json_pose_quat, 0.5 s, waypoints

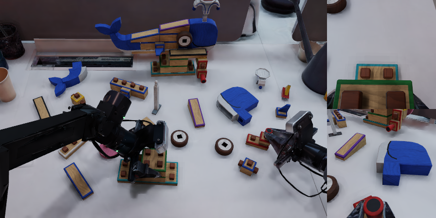R 459 -298 68, 74 61 -28, 64 -77 2, 18. L 368 12 66, -4 -72 -69, -100 5 1, 72. Camera 6 2 707, 64 0 -77, 1 -100 1
{"right": {"position": [0.459, -0.298, 0.068], "rotation": [0.200, -0.750, -0.279, -0.565], "gripper": 0.018}, "left": {"position": [0.368, 0.012, 0.066], "rotation": [0.288, 0.636, -0.664, 0.268], "gripper": 0.072}}

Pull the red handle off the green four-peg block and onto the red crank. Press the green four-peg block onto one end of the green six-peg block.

{"right": {"position": [0.461, -0.298, 0.074], "rotation": [0.201, -0.760, -0.283, -0.549], "gripper": 0.002}, "left": {"position": [0.368, 0.012, 0.067], "rotation": [0.286, 0.633, -0.666, 0.273], "gripper": 0.071}}
